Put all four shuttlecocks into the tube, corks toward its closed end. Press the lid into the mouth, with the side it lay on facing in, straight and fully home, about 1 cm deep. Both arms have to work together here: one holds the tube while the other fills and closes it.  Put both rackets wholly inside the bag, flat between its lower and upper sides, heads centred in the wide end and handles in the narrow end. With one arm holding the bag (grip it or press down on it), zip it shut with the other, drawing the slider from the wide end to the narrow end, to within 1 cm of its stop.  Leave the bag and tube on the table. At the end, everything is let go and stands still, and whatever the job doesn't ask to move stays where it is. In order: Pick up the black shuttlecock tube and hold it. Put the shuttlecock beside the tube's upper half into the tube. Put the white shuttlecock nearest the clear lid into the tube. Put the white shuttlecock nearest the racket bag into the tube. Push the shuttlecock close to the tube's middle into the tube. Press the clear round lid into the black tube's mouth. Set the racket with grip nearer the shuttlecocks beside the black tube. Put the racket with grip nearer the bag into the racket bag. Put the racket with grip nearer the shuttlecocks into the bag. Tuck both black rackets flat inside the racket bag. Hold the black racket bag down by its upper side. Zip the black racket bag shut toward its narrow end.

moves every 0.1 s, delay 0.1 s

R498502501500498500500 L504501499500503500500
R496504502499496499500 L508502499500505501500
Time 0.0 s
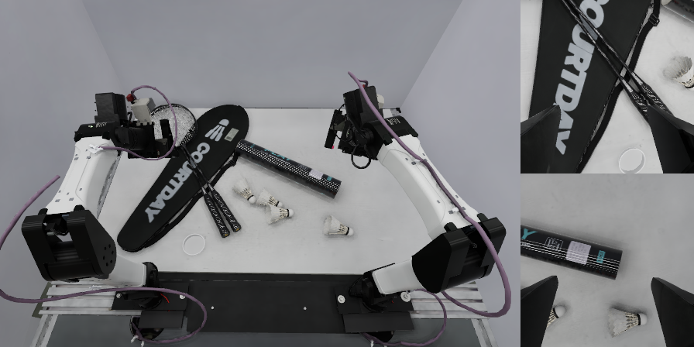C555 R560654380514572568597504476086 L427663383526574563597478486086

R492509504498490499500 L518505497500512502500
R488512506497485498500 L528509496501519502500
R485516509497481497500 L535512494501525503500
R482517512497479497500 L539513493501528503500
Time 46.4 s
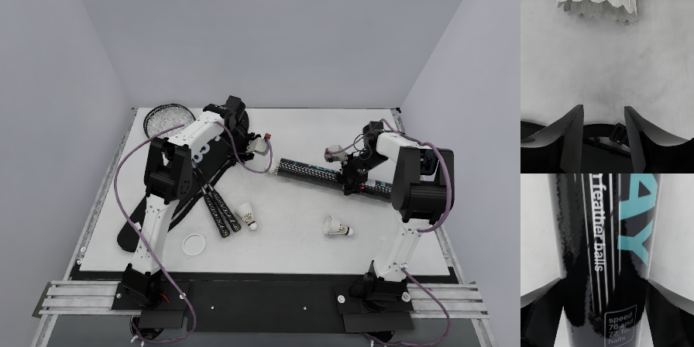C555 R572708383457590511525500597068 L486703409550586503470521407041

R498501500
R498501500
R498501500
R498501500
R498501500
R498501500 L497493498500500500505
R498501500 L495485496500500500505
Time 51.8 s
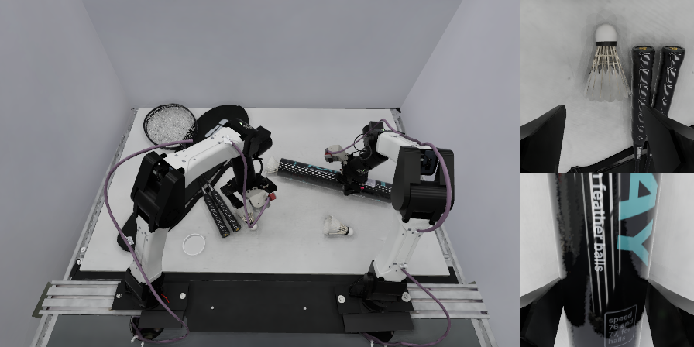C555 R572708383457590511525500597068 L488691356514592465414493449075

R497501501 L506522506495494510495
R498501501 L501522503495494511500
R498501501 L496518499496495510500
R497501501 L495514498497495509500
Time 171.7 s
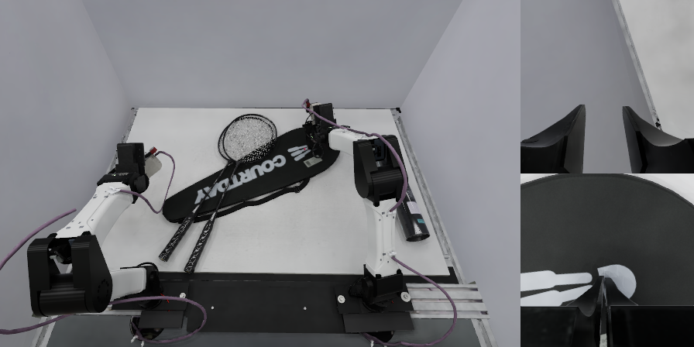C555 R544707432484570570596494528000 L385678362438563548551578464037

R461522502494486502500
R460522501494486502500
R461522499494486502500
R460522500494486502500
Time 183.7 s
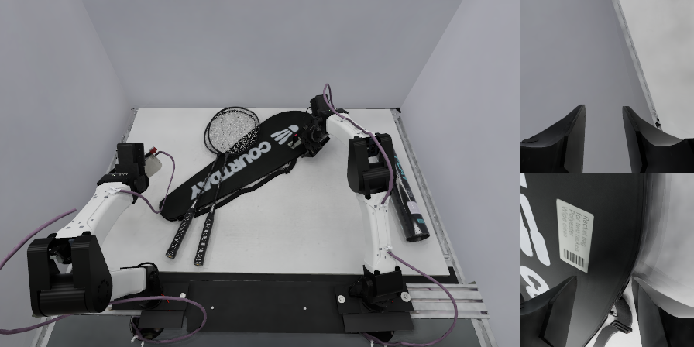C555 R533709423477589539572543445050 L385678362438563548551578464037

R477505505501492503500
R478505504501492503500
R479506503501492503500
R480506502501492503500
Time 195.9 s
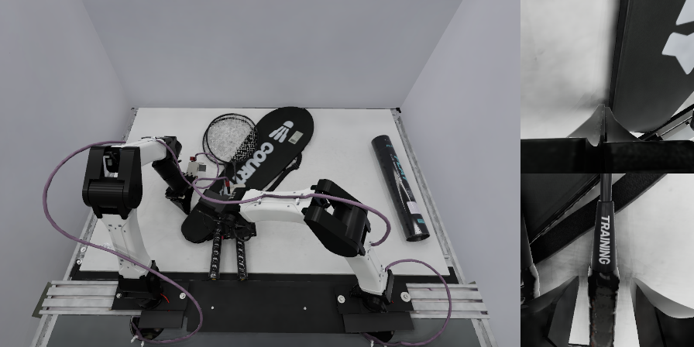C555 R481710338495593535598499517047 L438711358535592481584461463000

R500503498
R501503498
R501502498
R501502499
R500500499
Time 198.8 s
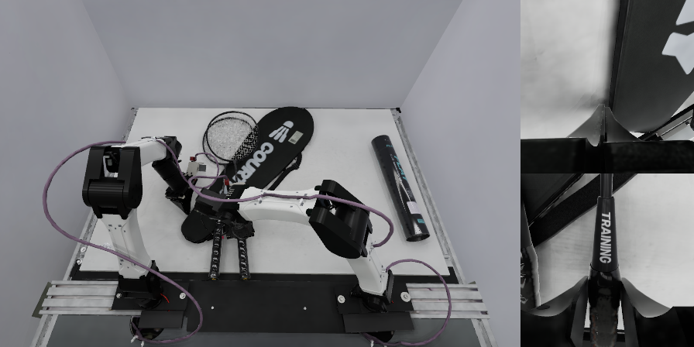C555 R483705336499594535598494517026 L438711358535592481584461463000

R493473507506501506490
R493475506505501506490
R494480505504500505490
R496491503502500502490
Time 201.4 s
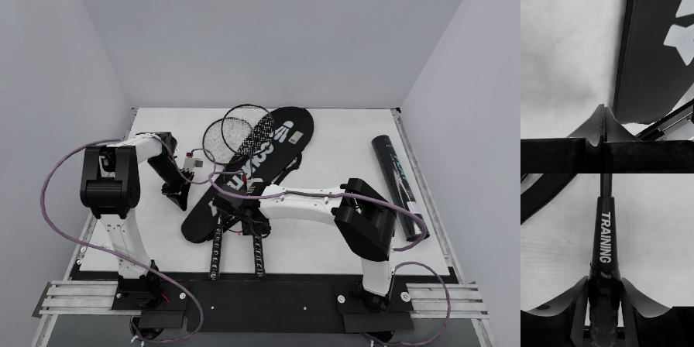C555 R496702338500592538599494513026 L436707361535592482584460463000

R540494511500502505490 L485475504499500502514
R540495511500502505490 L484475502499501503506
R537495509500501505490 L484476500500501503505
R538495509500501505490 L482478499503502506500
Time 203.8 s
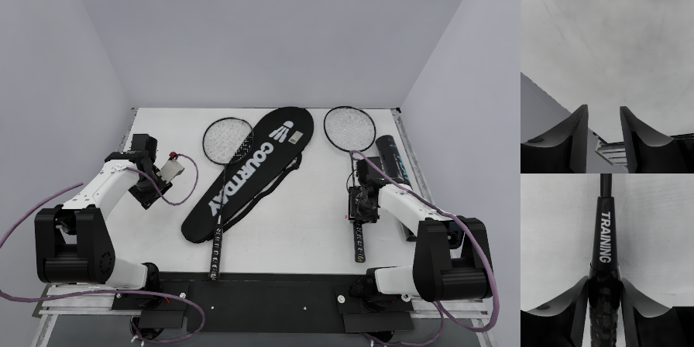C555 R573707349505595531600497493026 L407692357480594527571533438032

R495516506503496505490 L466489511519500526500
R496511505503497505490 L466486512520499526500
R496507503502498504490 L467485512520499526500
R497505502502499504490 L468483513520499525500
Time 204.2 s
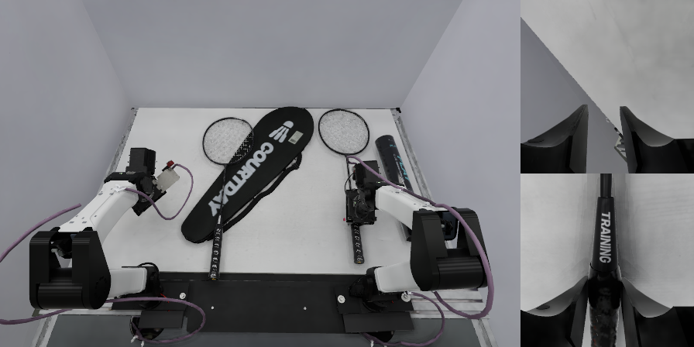C555 R573711350504595531600497496026 L399692356463584540561555443032

R497505501502499504521 L473483513517499521500
R497505501502499504521 L478483513515498518500
R497499501502499504520 L484484513512498512500
R496494499500499504500 L488487511509497509500
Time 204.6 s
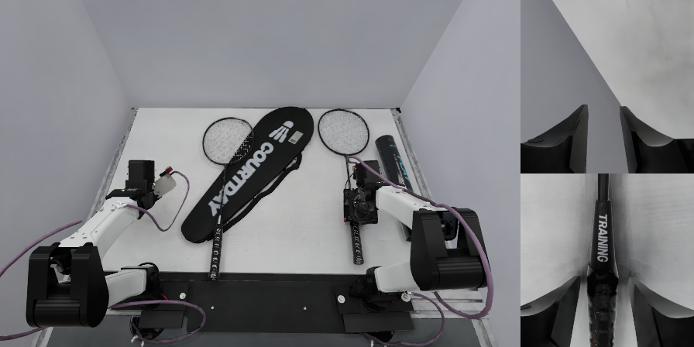C555 R574711351504594533600497497046 L393690357450570551548571449032

R495480497500499504500 L491488509507497506500
R495466497500499503500 L492491507506496505500
R483458497501499503500 L493493505505496504500
R472458495501499503500 L494494504505496503500
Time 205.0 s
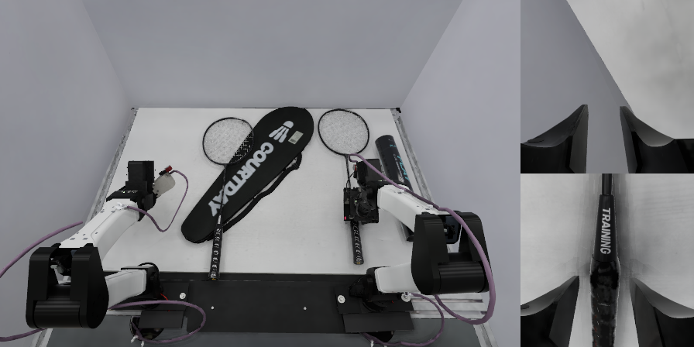C555 R573705351502594534600499497046 L392688359448567553546574451032

R460473487 L495496503504497502500
R455485481497500501500 L497498502502498501500
R457491482497503500500 L498500500
R458490486499504500500
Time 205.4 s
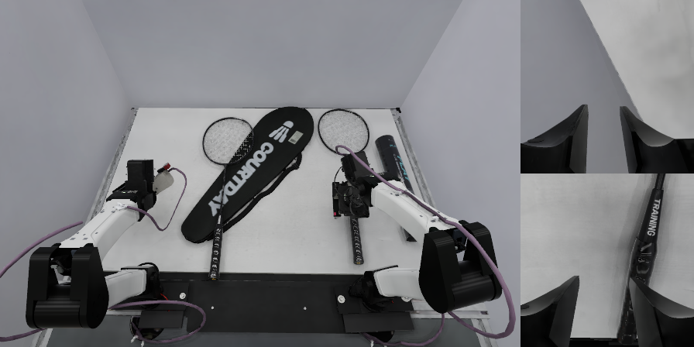C555 R561700349499594534600500503046 L391687360446564555545577454032

R459489490501506500500 L499502499
R459490492501506500500 L500502499
R459493491500506500500
R459493491500506500500
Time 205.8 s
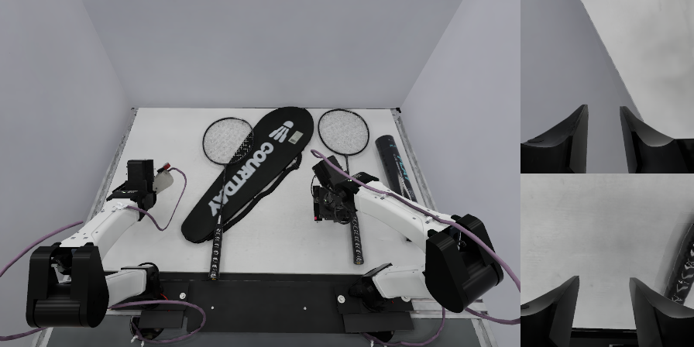C555 R544697345498594535600500506046 L391687360446564554545577454032

R459492491501506500500
R459492491501506499500
R459492492501506499500
R460493492501505499500
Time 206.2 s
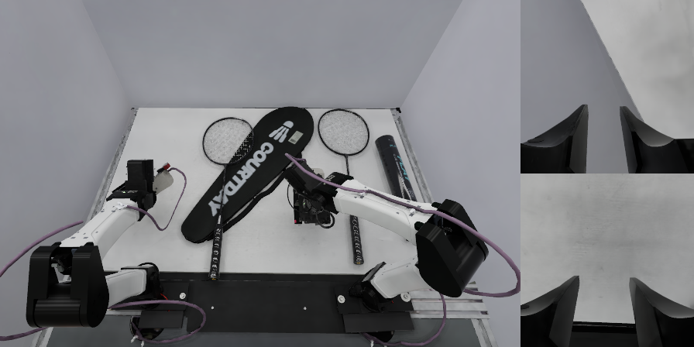C555 R529696343497593536600501506046 L391687360446564554545577454032

R460493492501505499500
R460493491501505498500
R460492491501505498500
R461493491501504498500
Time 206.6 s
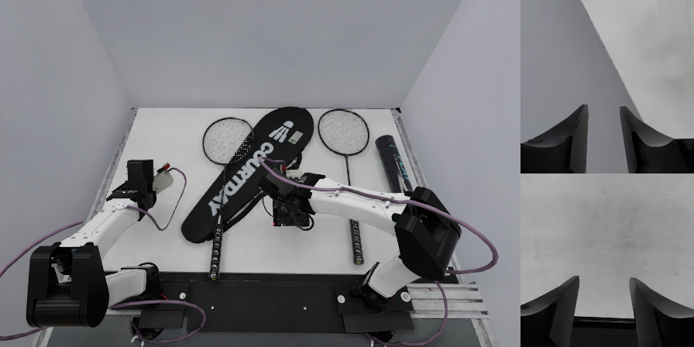C555 R514695340497593537600501507046 L391687360446564554545577454032

R463493490501504498500
R463493491501504498500
R463494491501503497500
R463494491501503497500
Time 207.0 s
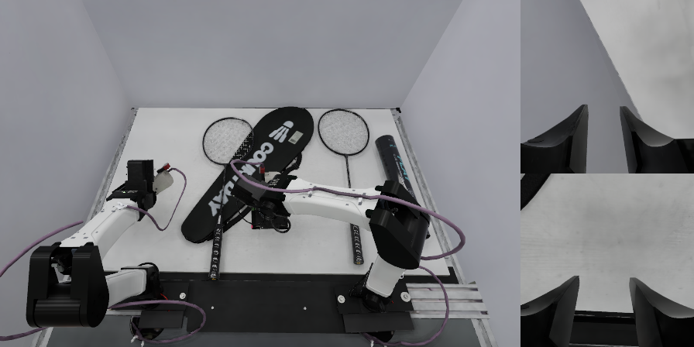C555 R499694338496593538600502507046 L391687359446564554545576454032

R464494490501503497500
R464495491501503497500
R464495492501503496500
R465496494501503496500
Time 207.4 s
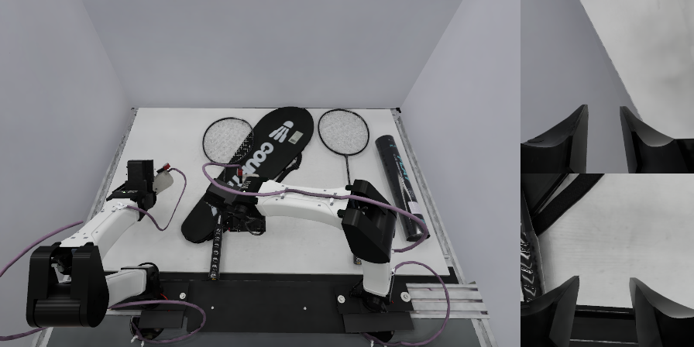C555 R484693336495592538600502508046 L391687359446565554545576454032

R480498495501503496500
R486499496501503495500
R489498497501503495500
R484497499501502496500
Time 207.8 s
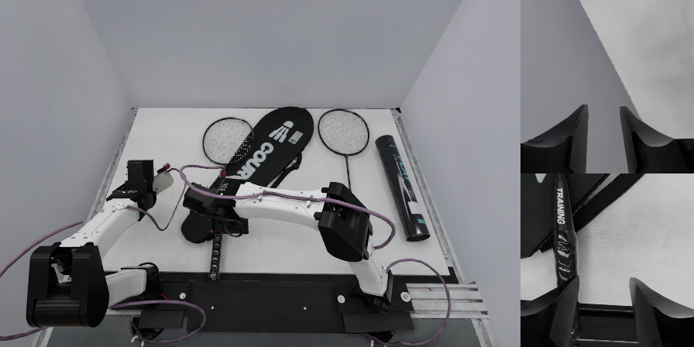C555 R475693335496592539600502507046 L391687359446565554545576454032

R485498498501502496500
R491499497500502495500
R496498497500502495500
R499498498501502496500
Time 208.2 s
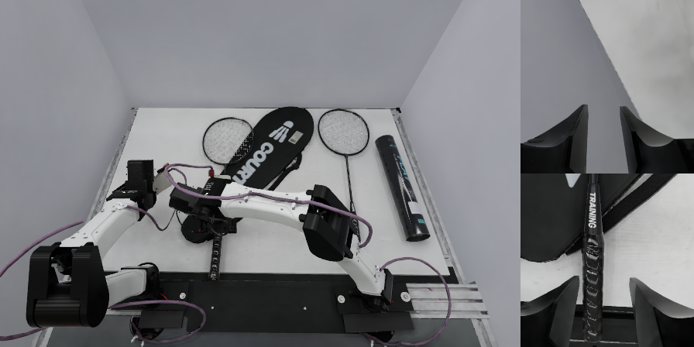C555 R468693336496592539600502506046 L391687359446565554545576454032

R501499497501501496500
R499498497501501496500
R497498497501501496500
R496499498501501496500
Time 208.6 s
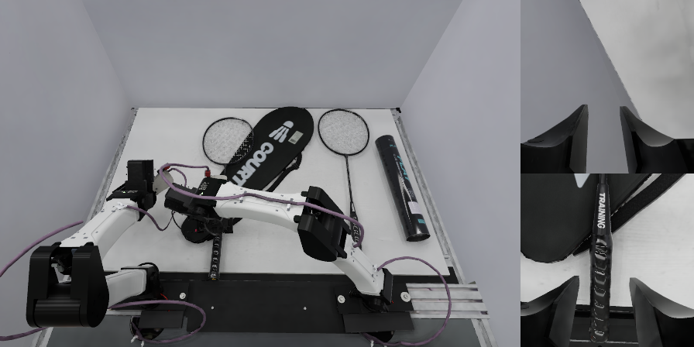C555 R465693336496592539600502506046 L391687359446565554545576454032

R501499497501501496500
R505499497500501496500
R507498498501502496500
R507497498501502497500
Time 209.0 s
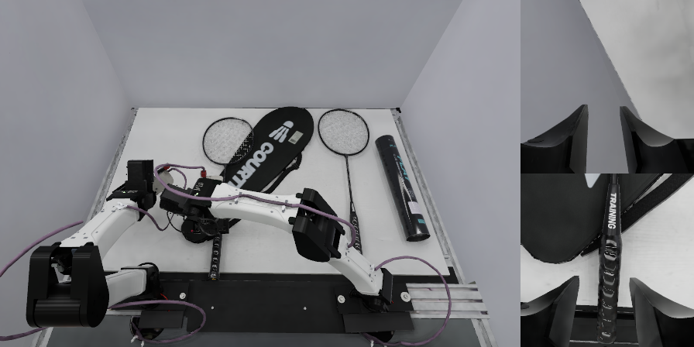C555 R464694335497592539600501506046 L391687359446565554545576454032

R506497498501501497500
R506498498501501497500
R505498498
R503498499
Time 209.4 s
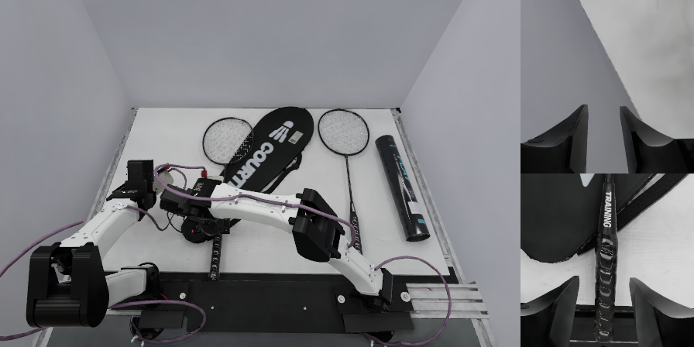C555 R465693335498592539600499506046 L391687359446565554545576454032

hold
hold
hold
hold
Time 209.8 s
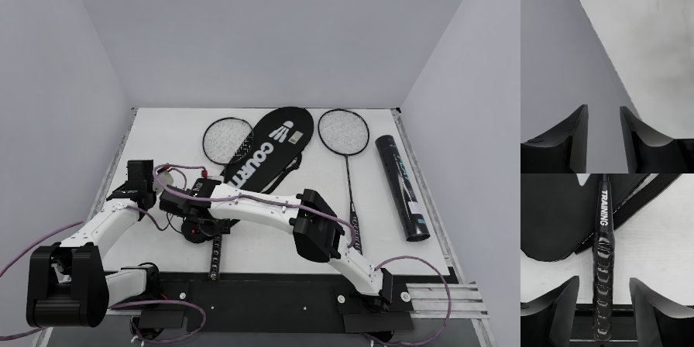C555 R465693335500592540600498505046 L391687359446565554545576454032

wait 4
R500504501500500500496
R499508501
R498518502500500500495
R498527503
R499527502
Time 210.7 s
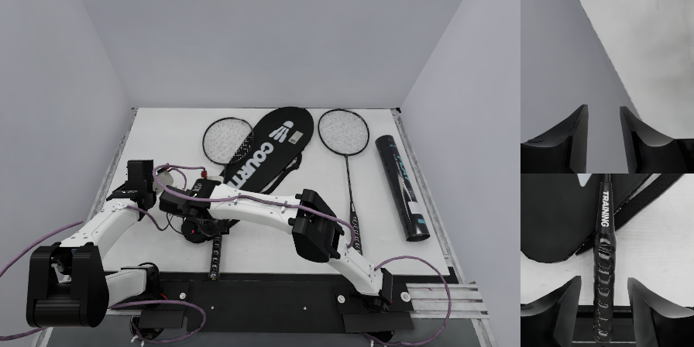C555 R465695335499592540600499505041 L391687359446565554545576454032

R499527502
R498523503
R498521503
R500518503
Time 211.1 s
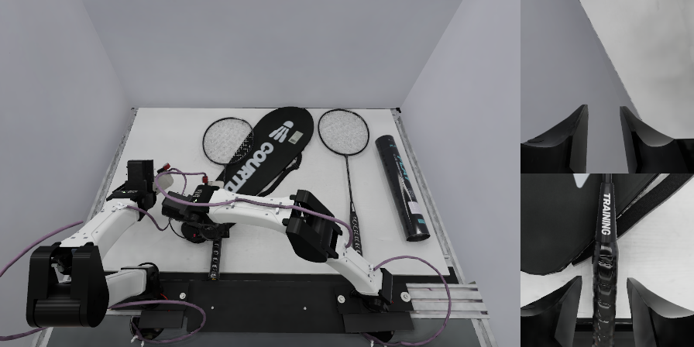C555 R465700335500592540600498505041 L391687359446565554545576454032

R500517502
R501516502
R501516502
R502516502
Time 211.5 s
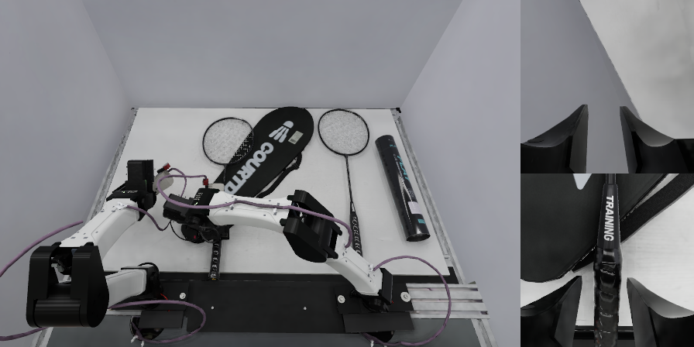C555 R464704335499592540600499505041 L391687359446565554545576454032

R502516502
R503515501
R502512501
R503510501
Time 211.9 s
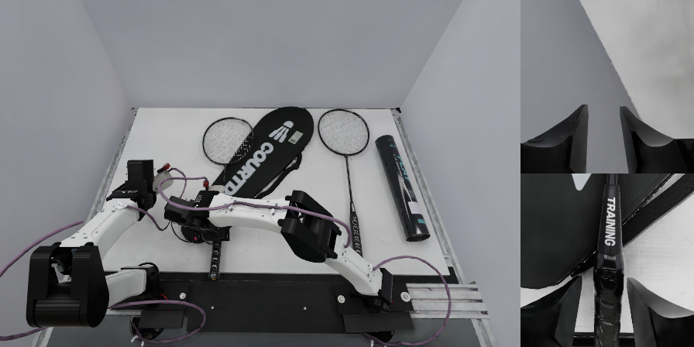C555 R464706335499592540600499505041 L391687359446565554545576454032

R503508501
R503508501
R503507501
R504507501
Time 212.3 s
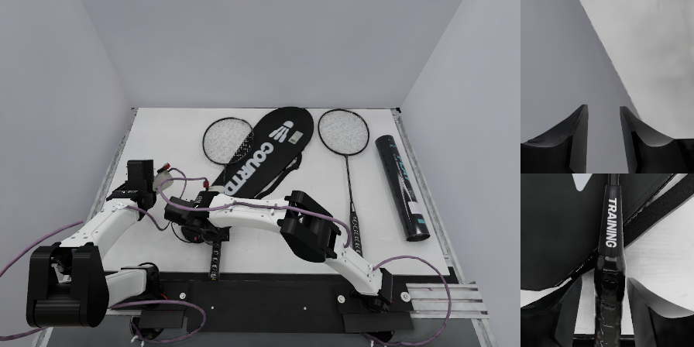C555 R464707335499592540600499505041 L391687359446565554545576454032

R503506501
R502504501
R500501502
hold
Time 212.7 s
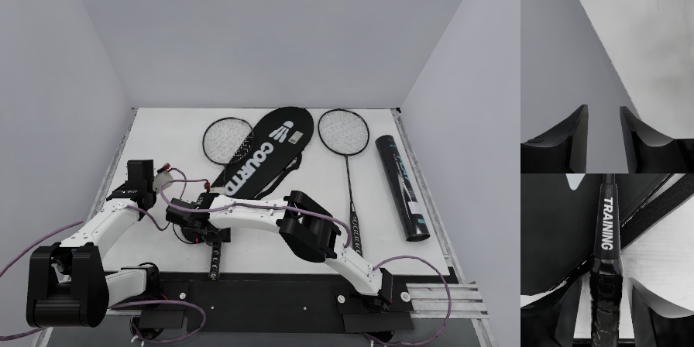C555 R464708335500592540600498505041 L391687359446565554545576454032

hold
hold
R501500500499500500460
R501500500499500500460
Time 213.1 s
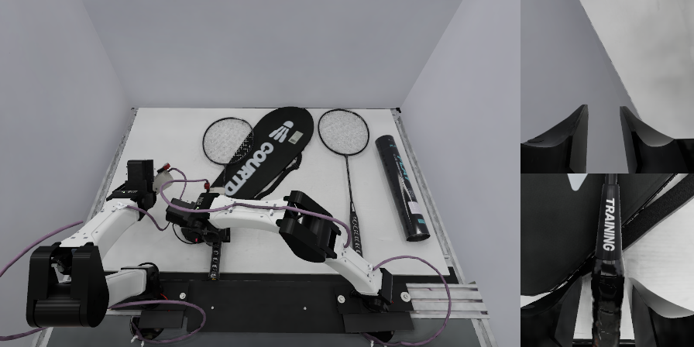C555 R464708335499592540600498505026 L391687359446565554545576454032

R501499500499500500475
R500499499499500500475
R500499499499500500475
R500497499
R500494499
R500486499500500500490
R500478499501500500490
R503469500504500500490
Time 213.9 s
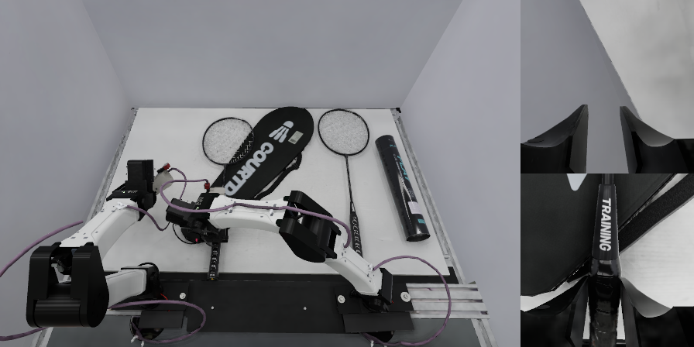C555 R465708335500592540600498505026 L391687359446565554545576454032

R505461502506500501490
R519463505506500502490
R531462508507501503490
R530463508507501504490
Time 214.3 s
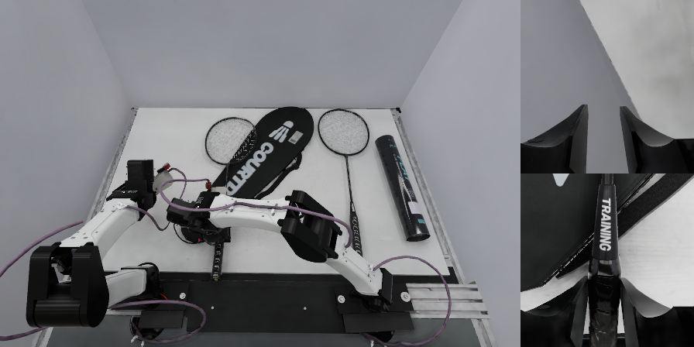C555 R469707334504592539600494505026 L391687359446565554545576454032

R528467511507501506490
R527474517507501508490
R535481518506502506490
R538481519506502506490
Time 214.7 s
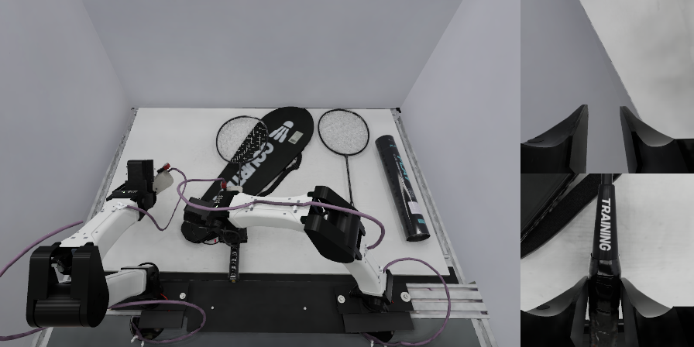C555 R482703333505592539600492505026 L391687359446565554545576454032

R533479518507501508490
R531480516506500508490
R532482515506500508490
R532483516506500508490
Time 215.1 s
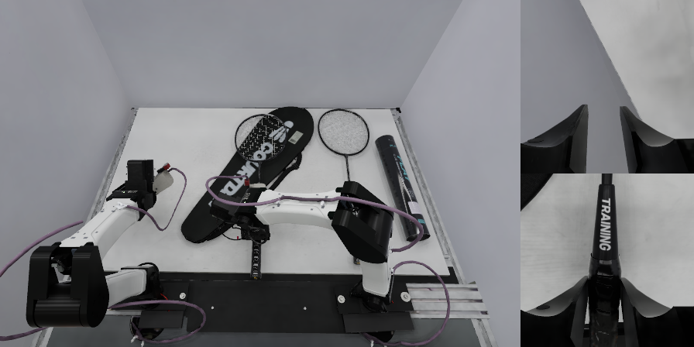C555 R499702335506592540600492503026 L391687359446565554545576454032

R532486515505500507490
R532486514505500507490 L504501499
R531487513504500507490 L509501498
R531488512504499507490 L512501497
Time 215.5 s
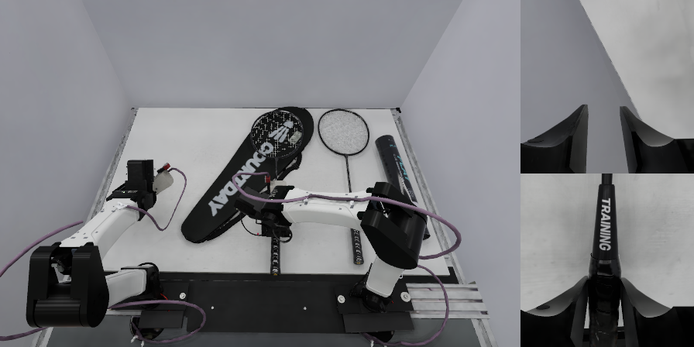C555 R511702337506591541600493502026 L391687360446565554546576454032

R532488511503499507490 L521503494
R533489512503499507490 L528503491
R532490511503499506490 L531503488
R533491511504498506490 L531503486500496502500
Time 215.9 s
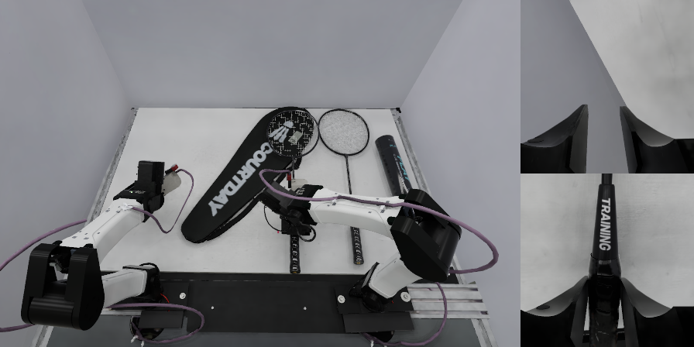C555 R527702339506591540600494499026 L400688360449565556544576453032

R533492511504498505490 L530504484500495502500
R532492511504497506490 L529505483499494502500
R532492513504497505490 L530506482498494502500
R533492513504497505490 L530505481499493503500
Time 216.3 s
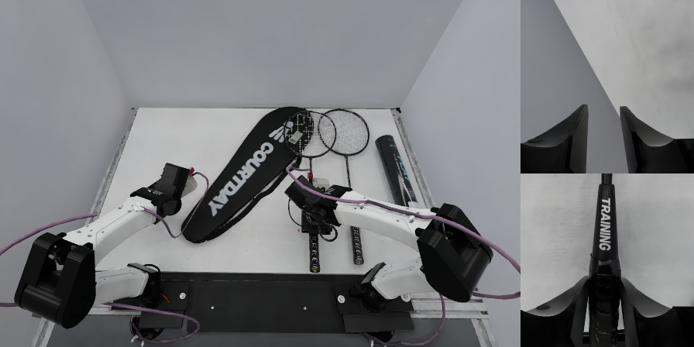C555 R541702340506592539600495498026 L412689358450565557545576453032

R529493512504497505490 L527505481499494503500
R522493510504496505490 L528505480499494504500
R514494509504495505490 L529504479499493504500
R507494509504495505490 L524502482500494505500
